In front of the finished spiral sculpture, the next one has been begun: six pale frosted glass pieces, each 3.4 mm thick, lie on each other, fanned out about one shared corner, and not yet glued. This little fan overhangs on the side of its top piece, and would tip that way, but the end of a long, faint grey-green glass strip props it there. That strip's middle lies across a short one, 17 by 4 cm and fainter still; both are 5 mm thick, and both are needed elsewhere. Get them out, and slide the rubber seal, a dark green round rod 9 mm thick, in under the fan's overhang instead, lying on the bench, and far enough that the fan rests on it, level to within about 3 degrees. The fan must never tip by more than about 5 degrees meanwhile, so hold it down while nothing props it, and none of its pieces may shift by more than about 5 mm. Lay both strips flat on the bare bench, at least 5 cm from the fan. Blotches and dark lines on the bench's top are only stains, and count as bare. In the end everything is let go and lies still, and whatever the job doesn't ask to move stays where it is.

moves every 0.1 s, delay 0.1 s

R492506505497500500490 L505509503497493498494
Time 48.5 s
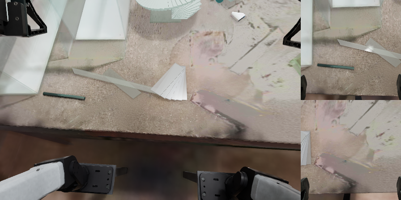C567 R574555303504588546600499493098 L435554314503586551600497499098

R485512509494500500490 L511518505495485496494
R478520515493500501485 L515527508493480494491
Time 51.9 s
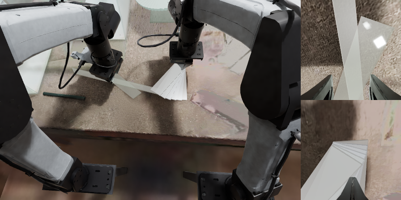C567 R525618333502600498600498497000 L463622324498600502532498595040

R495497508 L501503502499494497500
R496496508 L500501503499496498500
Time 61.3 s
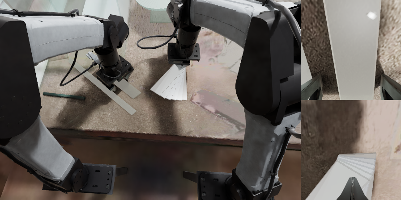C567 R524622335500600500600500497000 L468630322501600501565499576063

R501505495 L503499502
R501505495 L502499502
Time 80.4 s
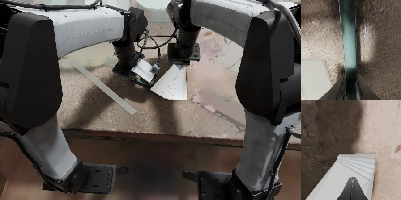C567 R524622335500600500600500497000 L480627327500600500457500410013

R501505495 L499507497
R501505495 L499506497
R501505495 L499506497
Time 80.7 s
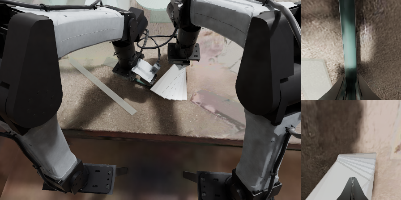C567 R524622335500600500600500497000 L480628327500600500458500409013

R501505495 L499505497
R501505495 L499504497
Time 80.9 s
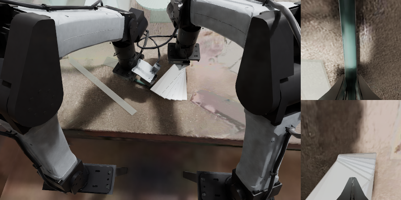C567 R524622335500600500600500497000 L480628327499600500459499409013

R501505495 L500502498
R501505495
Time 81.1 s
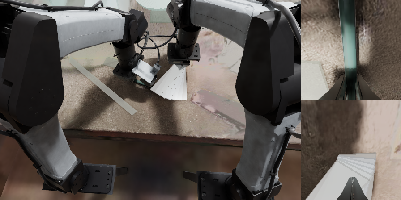C567 R524622335500600500600500497000 L480629326499600499459499409013

R501505495
R501505495
R501505495
R500499499 L500500500500501500514
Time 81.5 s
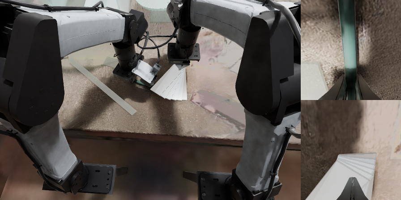C567 R524622335500600500600500497000 L480629326499600499459499409013

R499493503 L500500500500500500512
R499481502 L500493502500500500523
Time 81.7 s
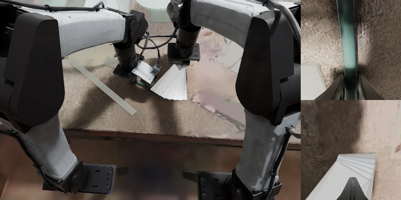C567 R524622335501600499600499497000 L480629326499600498459498409021

R499470503 L500485505501500500516
R499460503503500501520 L502475507502500499508
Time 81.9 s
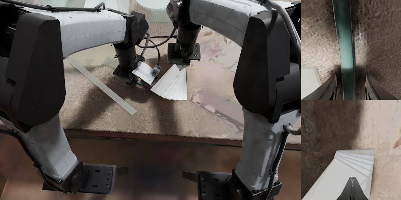C567 R524621334502600496600498497000 L480630325498600497459496409036

R499455502504500502520 L504466511504500498500
R500452499505500502533 L507460510502500491507
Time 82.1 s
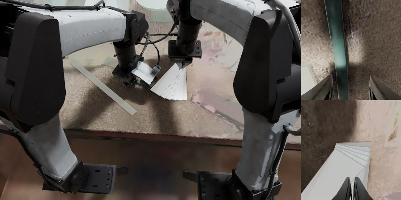C567 R525617333502600493600497497012 L480628324497600494459493409040

R501447497507500503521 L509457509500500484507
R502443495508500503530 L513454507499500477510
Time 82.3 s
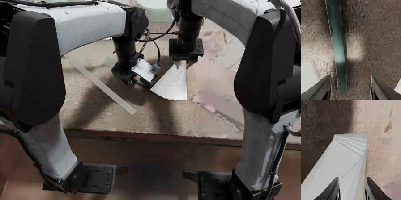C567 R525614331503600491600497497034 L480625323498600491459491409045

R503441493509500503521 L514451507498499474507
R502453498509500503510 L513454507500499476510
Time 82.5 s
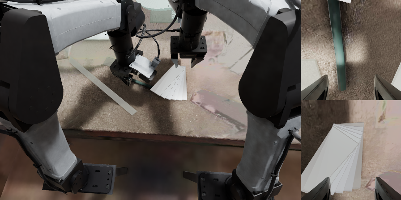C567 R526609329503600491600497497054 L481621322506599486459490410051

R500465501508500503500 L513460509502500480507
R499475503507500502500 L510466508503500483500
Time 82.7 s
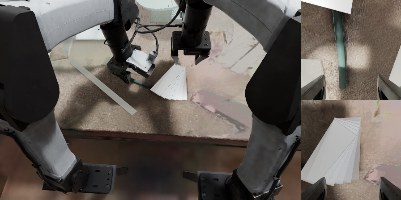C567 R526604329502600493600498497059 L483617322515597483459490410058

R500478503506500502500 L508468509503500485500
R500478503506500502500 L505469509503500486500
